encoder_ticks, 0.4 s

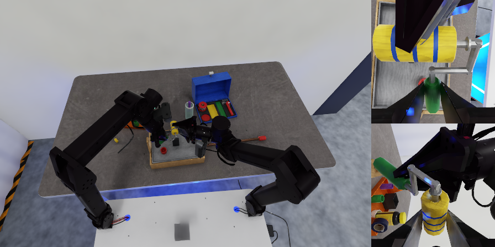R joints 31 82 35 45 -39 -88, 287 -4 233, 33 94 -3, 8 0 100, 26. L joints -36 101 99 -76 18 44, 263 45 197, -5 -37 -93, -99 -12 10, 18. Camera -127 -16 881, 55 -4 -83, -8 -100 -1
2405,2975,2451,2555,1605,1046,26,1639,3195,3170,1185,2258,2548,18

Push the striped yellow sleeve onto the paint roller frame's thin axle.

2412,2961,2440,2549,1589,1044,0,1641,3195,3169,1189,2247,2537,0
